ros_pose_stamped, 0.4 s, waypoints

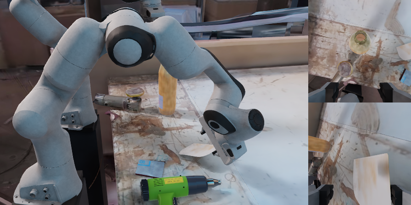R 543 -91 93, -32 61 -73, 46 -57 -68, 77. L 334 274 391, 1 -1 -100, 32 -95 1, 55. Camera 283 -1026 781, 4 88 -48, 100 -5 0
right_pose: {position: {x: 0.5426, y: -0.0911, z: 0.0926}, orientation: {x: -0.884, y: -0.285, z: 0.064, w: 0.365}}
right_gripper: {position: 0.0766}
left_pose: {position: {x: 0.3345, y: 0.2736, z: 0.3906}, orientation: {x: 0.987, y: 0.163, z: 0.005, w: 0.004}}
left_gripper: {position: 0.0553}

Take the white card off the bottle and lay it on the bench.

right_pose: {position: {x: 0.5464, y: -0.0984, z: 0.0660}, orientation: {x: -0.894, y: -0.288, z: 0.055, w: 0.338}}
right_gripper: {position: 0.0780}
left_pose: {position: {x: 0.3764, y: 0.2859, z: 0.3801}, orientation: {x: 0.971, y: 0.239, z: 0.002, w: -0.002}}
